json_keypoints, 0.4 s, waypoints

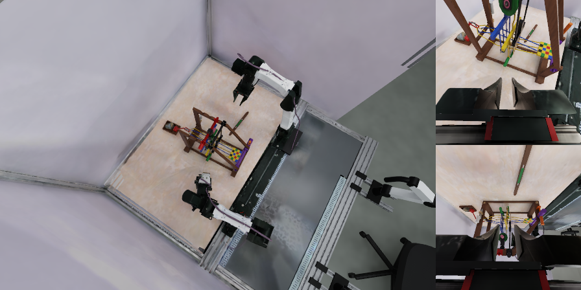R 334 -247 233, 2 27 -96, -100 -3 -3, 35. L 267 194 167, 42 -85 -31, -89 -45 1, 22. Camera 128 300 1298, 15 -24 -96, -84 -54 1
{"right": {"points": [331.3, -279.7, 348.8, 360.9, -246.1, 234.1, 306.4, -247.8, 232.6]}, "left": {"points": [216.1, 296.5, 203.9, 248.2, 184.9, 167.3, 285.4, 203.4, 166.9]}}

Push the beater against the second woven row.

{"right": {"points": [330.5, -275.3, 354.5, 360.7, -239.5, 240.5, 305.0, -240.9, 238.9]}, "left": {"points": [216.3, 296.5, 204.0, 248.5, 185.0, 167.3, 285.1, 203.3, 166.9]}}
